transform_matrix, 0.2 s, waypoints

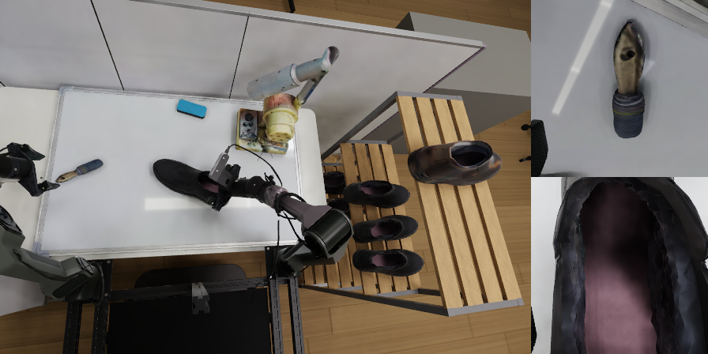R 256 -71 104, 27 50 -82, 88 -48 0, 95. L 310 422 106, 18 -33 -92, 89 46 1, 95. Camera 2 7 1057, 27 -25 -93, -9 -97 24
right matrix: 0.392 0.879 0.273 0.256 0.721 -0.477 0.502 -0.071 0.572 0.000 -0.820 0.104; gripper: 0.095
left matrix: -0.424 0.887 0.185 0.310 0.822 0.463 -0.332 0.422 -0.380 0.011 -0.925 0.106; gripper: 0.095

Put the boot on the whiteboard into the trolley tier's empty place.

right matrix: 0.385 0.881 0.276 0.259 0.720 -0.474 0.507 -0.064 0.577 0.004 -0.816 0.098; gripper: 0.094
left matrix: -0.424 0.886 0.186 0.310 0.822 0.463 -0.332 0.422 -0.380 0.012 -0.925 0.106; gripper: 0.094
